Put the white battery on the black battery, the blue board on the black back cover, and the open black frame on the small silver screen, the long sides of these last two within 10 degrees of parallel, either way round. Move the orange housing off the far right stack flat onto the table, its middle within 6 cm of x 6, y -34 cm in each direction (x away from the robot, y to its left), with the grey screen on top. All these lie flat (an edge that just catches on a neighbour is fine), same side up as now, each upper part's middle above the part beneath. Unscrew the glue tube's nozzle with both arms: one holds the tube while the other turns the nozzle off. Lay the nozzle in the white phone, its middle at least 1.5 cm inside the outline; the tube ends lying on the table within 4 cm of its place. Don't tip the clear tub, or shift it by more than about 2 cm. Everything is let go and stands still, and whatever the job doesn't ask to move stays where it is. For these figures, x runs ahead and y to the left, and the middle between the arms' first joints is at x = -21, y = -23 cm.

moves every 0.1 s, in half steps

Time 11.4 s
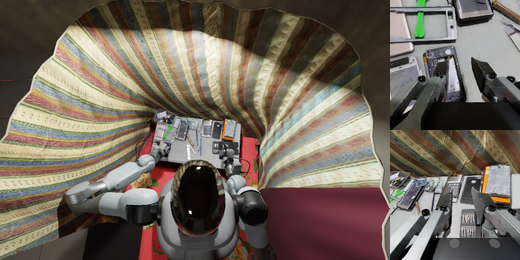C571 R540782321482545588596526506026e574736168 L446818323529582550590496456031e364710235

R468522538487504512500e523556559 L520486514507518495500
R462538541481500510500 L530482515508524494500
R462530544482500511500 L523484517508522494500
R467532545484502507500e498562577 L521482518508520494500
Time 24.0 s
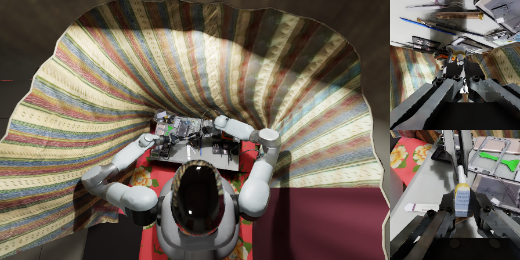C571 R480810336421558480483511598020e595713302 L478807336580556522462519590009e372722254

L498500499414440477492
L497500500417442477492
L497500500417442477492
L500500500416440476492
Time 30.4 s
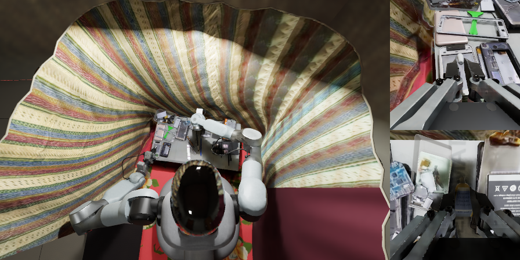C571 R504828368503597524599500488020e573724306 L420824325522551583597500474009e369718212

R501516498 L503508500
R500516497 L503508500
R498516499 L503508500
R498510499500502500514 L503506500501502498514
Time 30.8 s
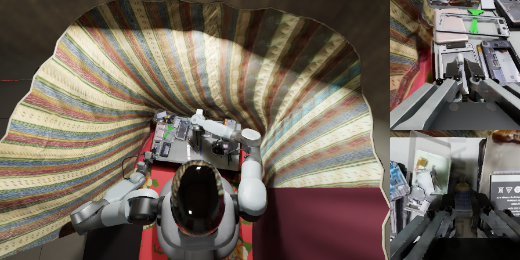C571 R504830368503597524599500488020e573725305 L420825325523550583597500474009e369719212

R498504499500502500507 L503504500501502498514
L501504498500500500512
L501502498500500500505
hold
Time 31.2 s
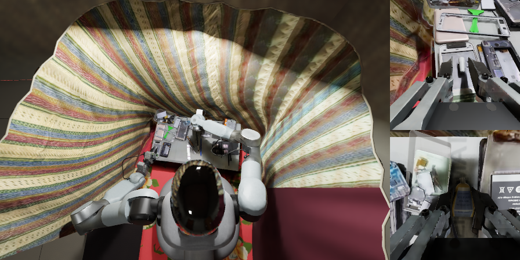C571 R504830368503597524599500487027e572725305 L420825325523550584597500474021e369719212

L504500498
hold
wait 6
R500490500 L502484501
R500478500 L502466501
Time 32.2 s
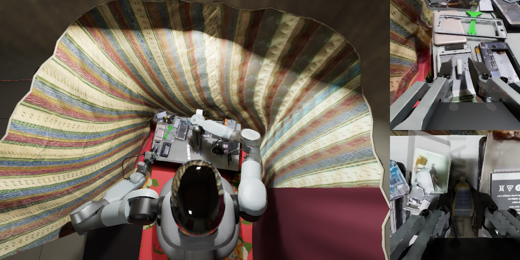C571 R504830367503597523599500487027e573725305 L421823325523550584596500473021e369717213

R507466501499500502500 L503446505
R513462503 L506432508
R513472503 L508448506
R528474498495500503540 L507478501
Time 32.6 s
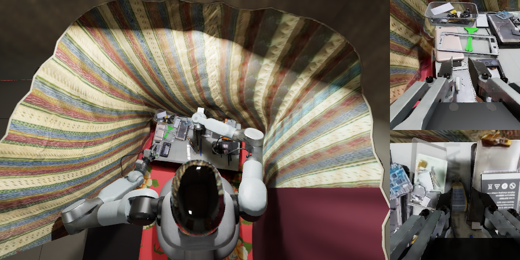C571 R506825368503597523599500486027e576723306 L421813327523549584596500473021e365709215

R553470493489500507540 L501500496
R577468500489504507540 L497502497
R574474497488504508538 L497502497
R566480493488502508527 L497502497
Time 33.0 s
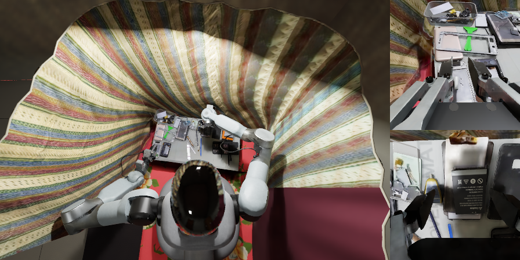C571 R517820365498599514599504485075e587719303 L422813326523550584596500473021e365709215

R569480496491502508516 L496502499
R569480496491504508505
R570480494489504507500
R571482497489502507500
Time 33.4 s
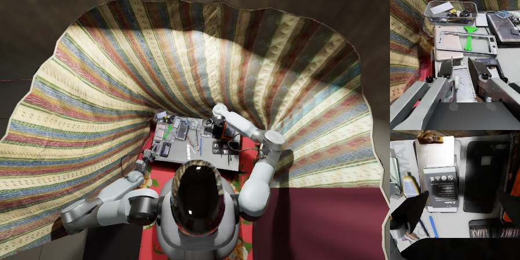C571 R532816363493600504598508482091e598715299 L422813326523550584596500474021e365709215

R575484498490502505500
R577486500490504505500
R575490498493504505500
R577492500
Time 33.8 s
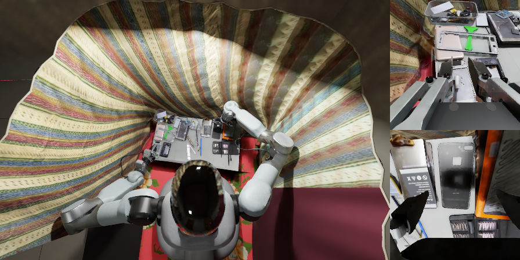C571 R547814362489599498597510480091e605711295 L421813326523550584596500474021e365709215

R571494497497502503500
R544496498e518436510
R546496502
R541498498498500499500
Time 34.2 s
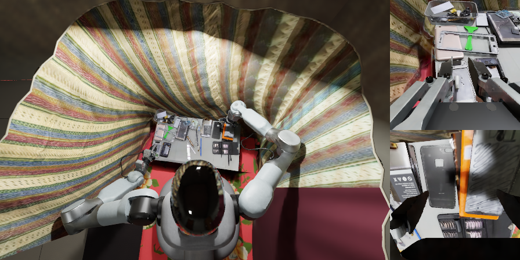C571 R555814361487599497597512479091e609702295 L421813326523550584596500474021e365709215

R544498498e504440514
R540496502
R534498503
R526498501
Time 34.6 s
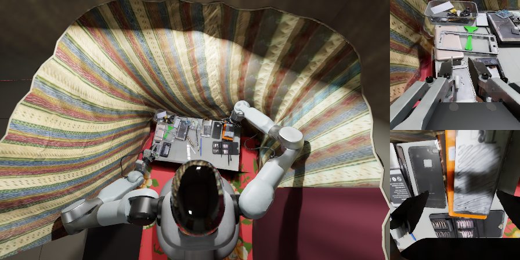C571 R561814361488599497597511479091e610693297 L421813326523550584596500474021e365709215

R523498501e495466509
R520498501499502502500e492466512
R519498503
R520498504
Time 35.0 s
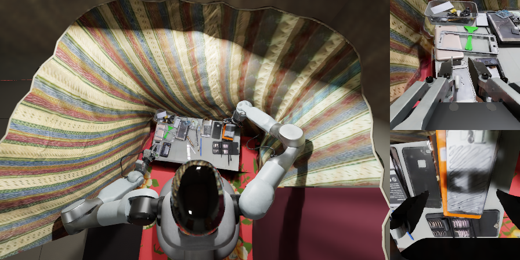C571 R564814360487599496597512479091e609689298 L421813326523550584596500474021e365709215

R515496505
R510496503
R503496503
R502498504
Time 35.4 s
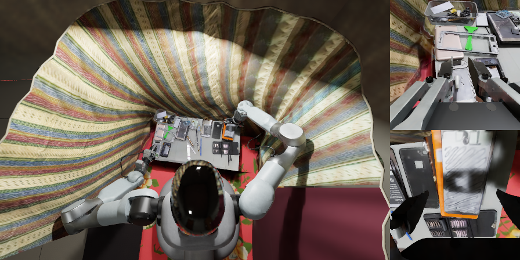C571 R565814360487599496597512478091e608687299 L421813326523550584596500474021e365709215

R502498504
R500498503
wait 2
R500522506
R499548507
R501560498
R501554493
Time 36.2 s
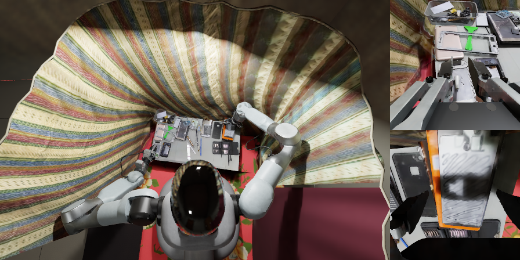C571 R565821362487599497597512479091e606691300 L421813326523550584596500474021e365709215

R490532497
R480514499
R484510500496498489500
R497514495494498476500
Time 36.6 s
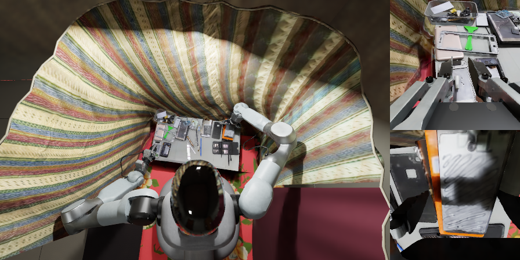C571 R564825362493600495597506478091e602693303 L421813326523550584596500474021e365709215

R495510496496498483478
R495504496498498496478
R504502498498500499483
R503502497498500499488
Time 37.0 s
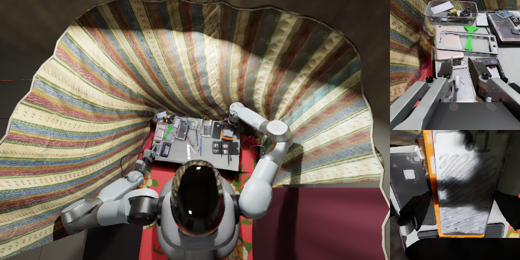C571 R563826362497600494598502479082e599694305 L421813326523550584596500474021e365709215

R501502496498500499488e504508495
R501504496500500500488e505508494
R499492492
R499482489
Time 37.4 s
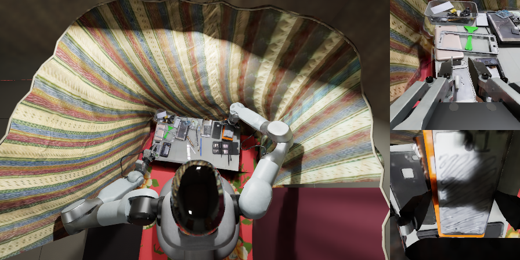C571 R563825361497600494598501479082e600694304 L421813326523550584596500474021e365709215

R493468478
R488460471
R490474478e527500481
R492490491e513512488
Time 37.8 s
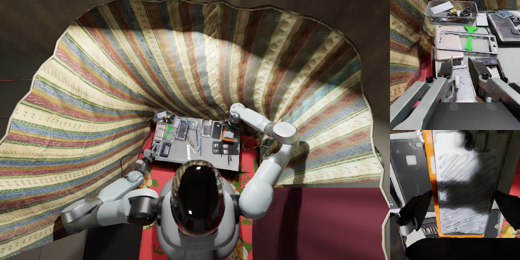C571 R562819357497600494598501479082e604691302 L421813326523550584596500474021e365709215

R495500496
hold
hold
hold
